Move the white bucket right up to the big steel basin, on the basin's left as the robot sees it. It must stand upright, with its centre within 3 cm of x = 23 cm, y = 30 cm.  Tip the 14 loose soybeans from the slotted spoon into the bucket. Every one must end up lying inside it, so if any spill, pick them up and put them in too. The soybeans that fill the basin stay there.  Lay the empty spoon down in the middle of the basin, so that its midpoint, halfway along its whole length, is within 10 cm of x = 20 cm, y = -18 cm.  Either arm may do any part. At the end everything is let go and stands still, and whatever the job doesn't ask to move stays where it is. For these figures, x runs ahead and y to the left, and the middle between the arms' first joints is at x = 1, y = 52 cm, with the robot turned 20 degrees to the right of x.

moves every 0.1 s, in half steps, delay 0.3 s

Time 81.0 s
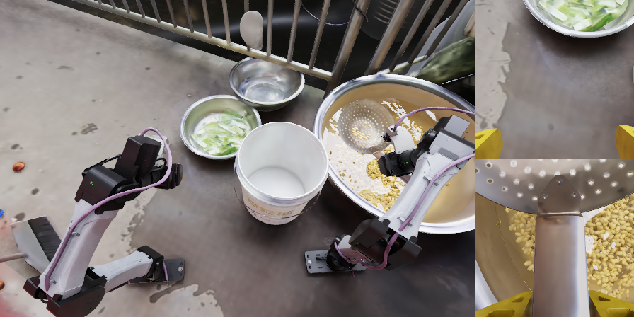C559 R607671350497591542596491525030 L444662342509578562599500486070

R447456538512490487490
R464462530511496489490
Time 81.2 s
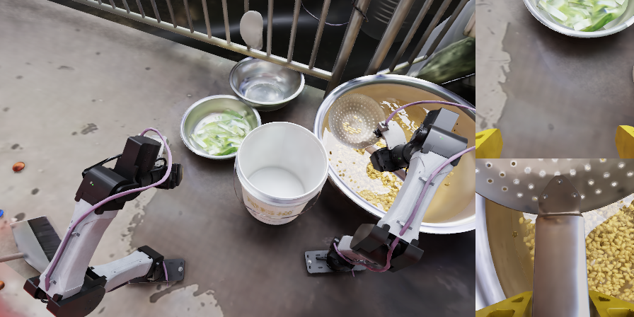C559 R602668352495589545595490530030 L444662342509578562599500486070

R466462526512496487490
R461464525512496483490
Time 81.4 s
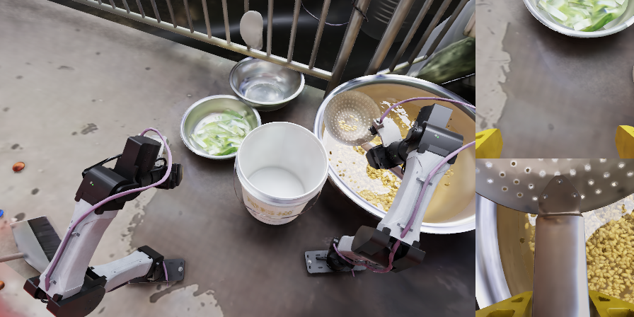C559 R595665354494588546592488536030 L444662342509578562599500486070

R446458529513490479490
R464464528512494483490
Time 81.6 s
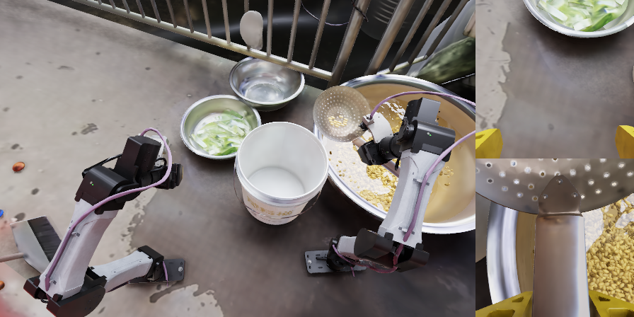C559 R591662356493588548591486539030 L444662342509578562599500486070

R469466522515496480490
R463470522515494474490
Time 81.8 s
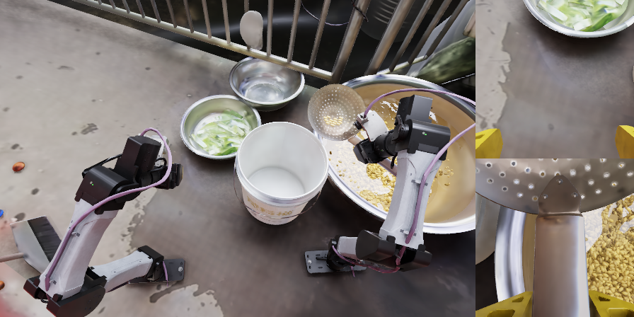C559 R584660357493587548587482545030 L444662342509578562599500486070

R463474522515494474490
R467468518522492469490
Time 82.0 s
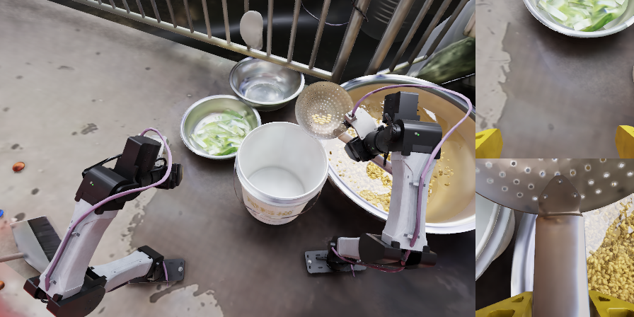C559 R581658357493586550585479548030 L444662342509578562599500486070

R480468518529496463490
R488468519536494458490
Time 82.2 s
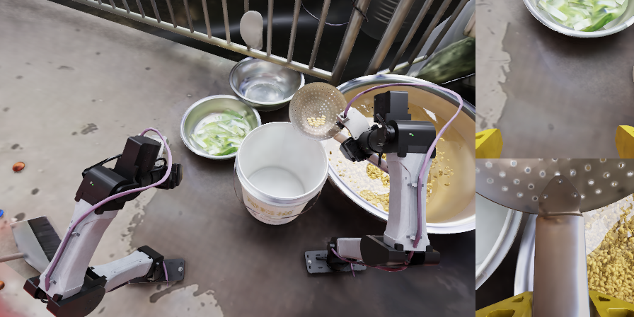C559 R573657357493586550578474556030 L444662342509578562599500486070

R491472523540494457490
R506478535544498457490
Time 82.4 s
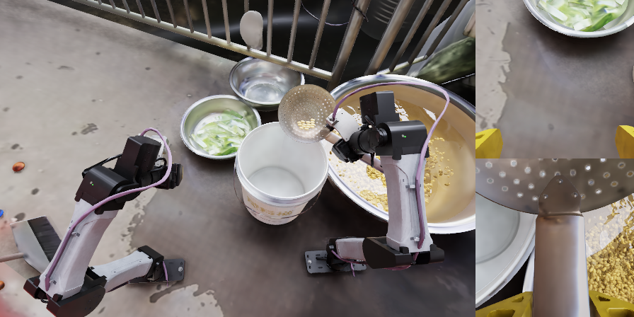C559 R570656356497586551573467559030 L444662342509578562599500486070

R510478546548498456490
R516478552554498456490
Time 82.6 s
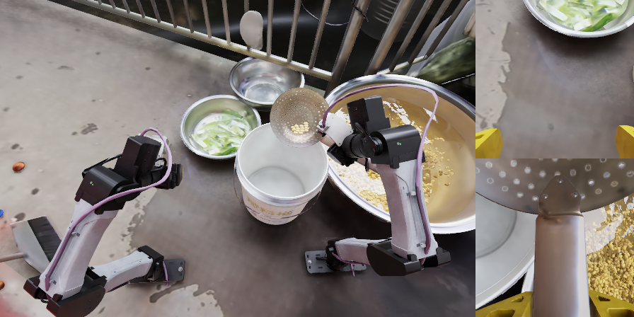C559 R567656354498584555567461563030 L444662342509578562599500486070

R517472555558498459490
R519468555561498461490
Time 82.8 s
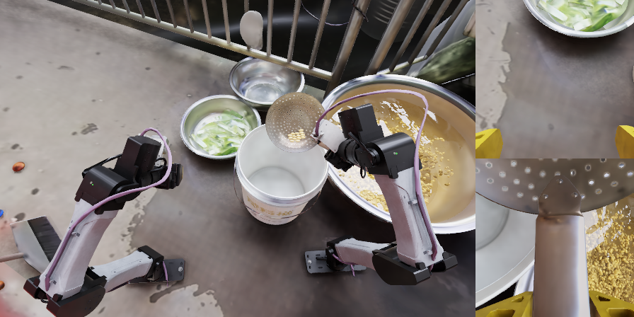C559 R566657353504580560557449564030 L444662342509578562599500486070

R517462557565500462490
R513456554567500464490
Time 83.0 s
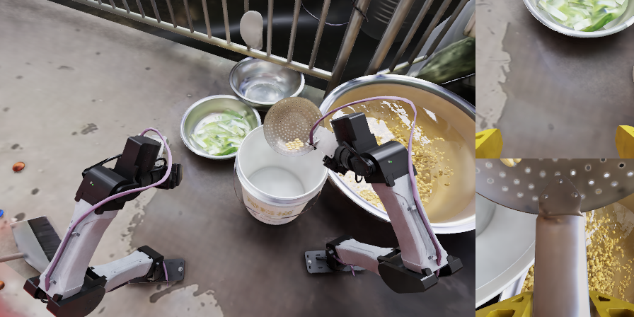C559 R566659353508576565550441563030 L444662342509578562599500486070

R510450550569500466490
R507440543570502471490
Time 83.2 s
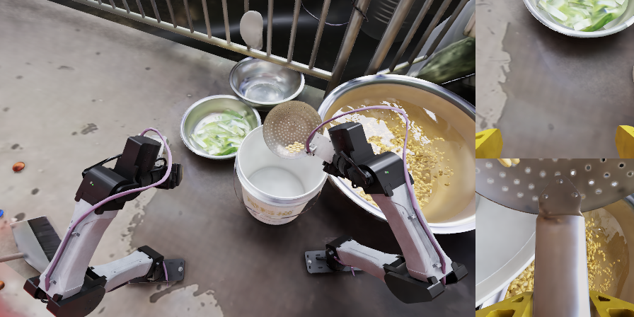C559 R567661354512567573538429559030 L444662342509578562599500486070

R504432535572502475490
R498422528573502477490
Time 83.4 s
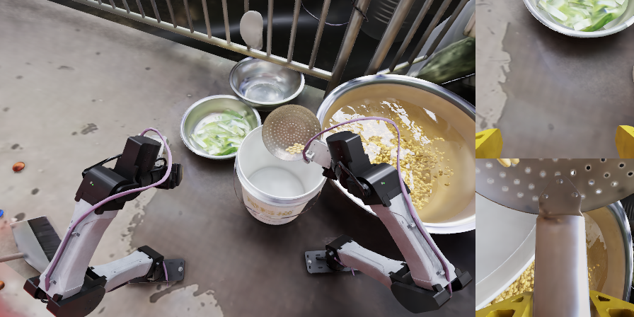C559 R567662355513561579530422555030 L444662342509578562599500486070

R497416522573504481490
R494408515575506483490
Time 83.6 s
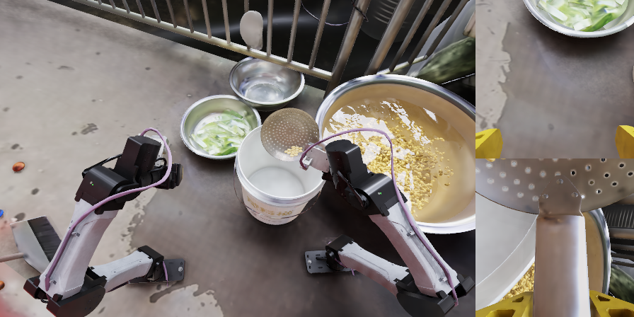C559 R567663356513548587518413546030 L444662342509578562599500486070

R493404511574506487490
R497406508565510494490
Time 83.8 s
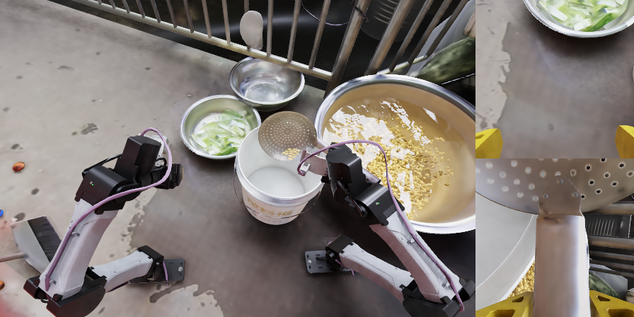C559 R565662357511536593508407535030 L444662342509578562599500486070

R504408502558512501490
R512418502545516510490
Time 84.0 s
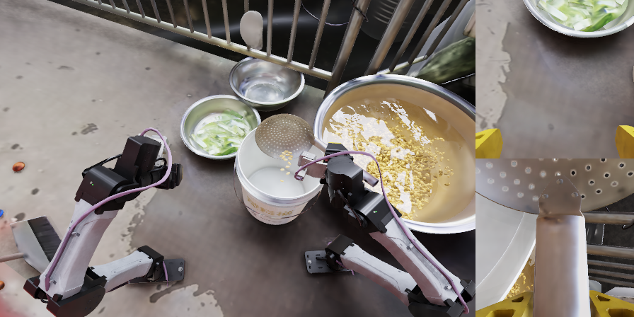C559 R562660357508523597499403523030 L444662342509578562599500486070

R516434502534516514490
R518450502526516517490
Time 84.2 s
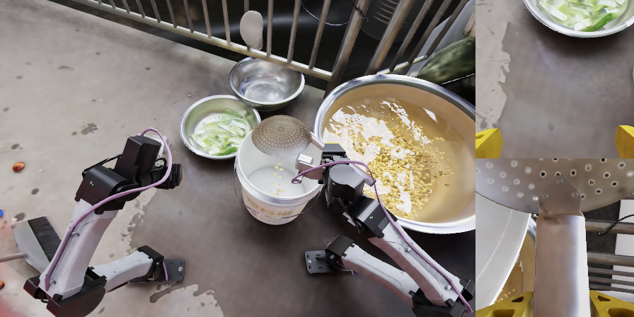C559 R561656357506512599494401512030 L444662342509578562599500486070

R518460502520516517490
R518466500518516518490
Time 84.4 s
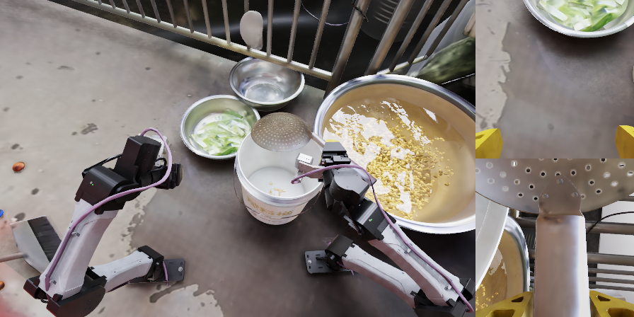C559 R561653357506506600493400506030 L444662342509578562599500486070

R516468500516514518490
R514472502516512518490
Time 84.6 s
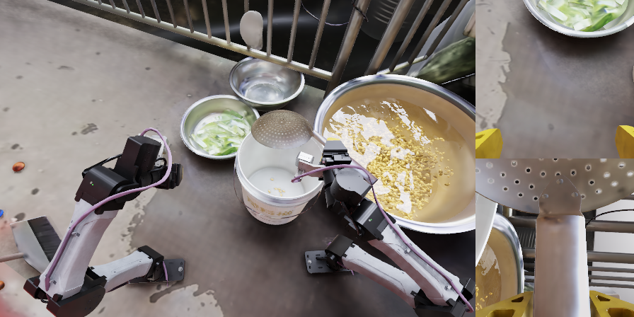C559 R561652357507504600493400504030 L444662342509578562599500486070

R510474501514508516490
R506478501510506513490
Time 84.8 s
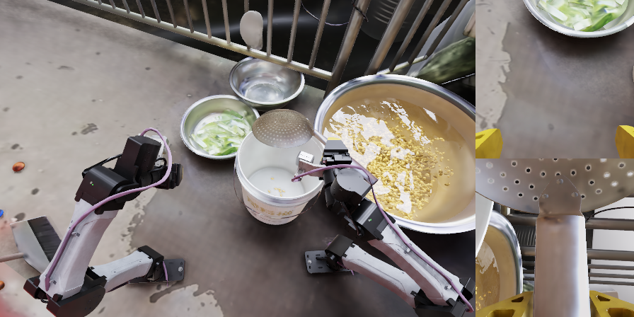C559 R562651357509502600494400503030 L444662342509578562599500486070

R502480500509502511490
R500484500507500509490
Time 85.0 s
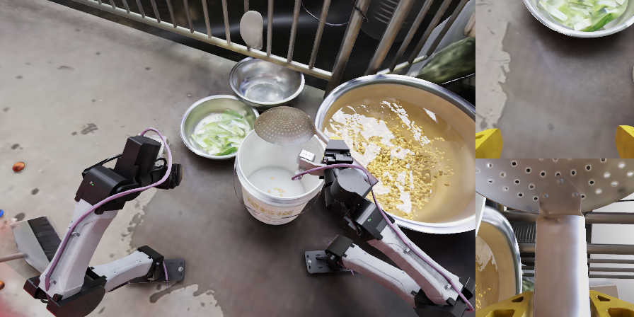C559 R563650357512501599496400501030 L444662342509578562599500486070

R498490500505498505490
R498494500
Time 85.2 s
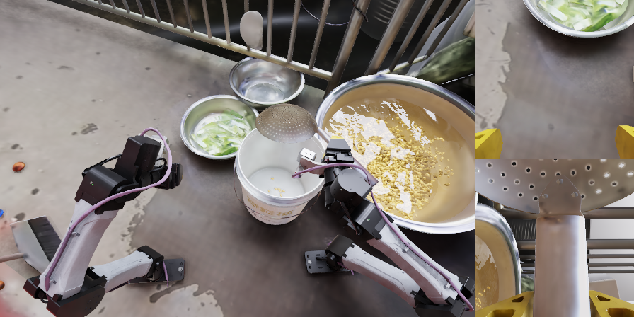C559 R563649357513499599498400499030 L444662342509578562599500486070

hold
hold
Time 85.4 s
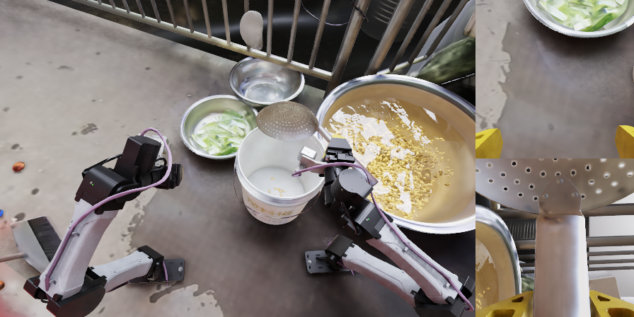C559 R563648357514497599500400497030 L444662342509578562599500486070

hold
R500504500
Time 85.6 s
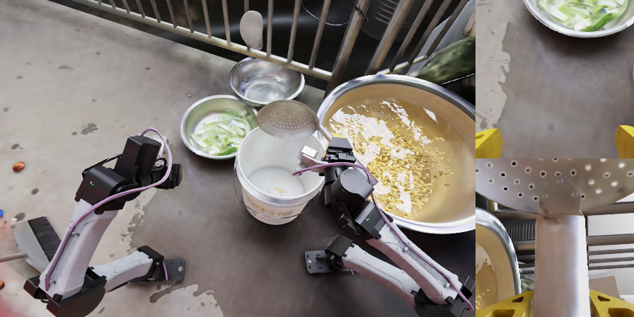C559 R563647357514496599501400496030 L444662342509578562599500486070

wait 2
R498504500
R498504500
R498504500
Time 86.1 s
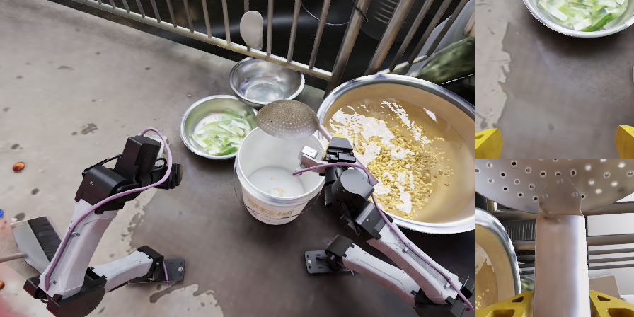C559 R563647357513496599501400496030 L444662342509578562599500486070

hold
hold
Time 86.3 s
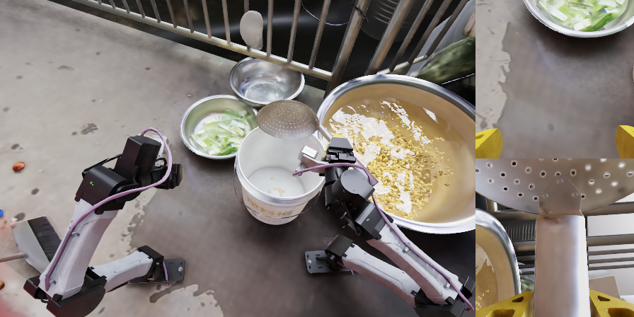C559 R563647357513496599501400496030 L444662342509578562599500486070

R509504505495504505490
R517504508492508513490
R532504514491512527490
R546498518489516541490
R554492517491520551490
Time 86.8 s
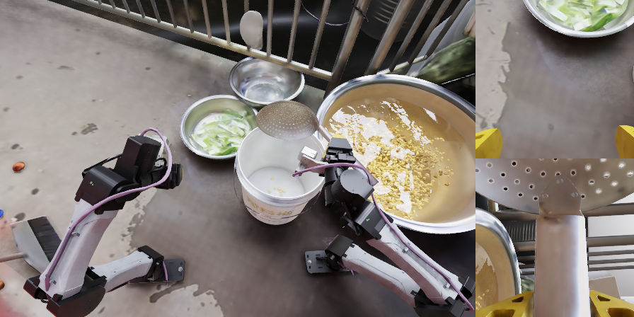C559 R564649357514498599501400498030 L444662342509578562599500486070

R555494513491520555490
R553502513491518557490
